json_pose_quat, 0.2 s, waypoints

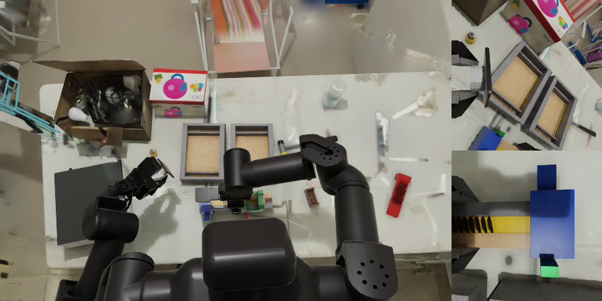R 282 2 45, 0 0 -100, 100 1 0, 50. L 351 242 207, 49 -41 -77, -77 -61 -17, 32. Camera 36 23 1308, 33 0 -94, -3 -100 -1
{"right": {"position": [0.282, 0.002, 0.045], "rotation": [0.000, 0.705, 0.710, 0.000], "gripper": 0.050}, "left": {"position": [0.351, 0.242, 0.207], "rotation": [0.073, 0.834, -0.434, 0.334], "gripper": 0.032}}

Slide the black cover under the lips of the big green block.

{"right": {"position": [0.280, 0.001, 0.081], "rotation": [0.000, 0.705, 0.710, -0.003], "gripper": 0.008}, "left": {"gripper": 0.000}}
